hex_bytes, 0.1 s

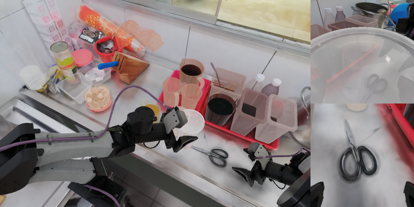R 330 693 260, -62 56 55, 65 -3 76, 89. L 114 546 317, 95 19 24, 24 0 -97, 79. Camera 767, 0 79 61, 100 0 0

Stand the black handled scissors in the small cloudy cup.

7F9802806808800805000800800800800800800235
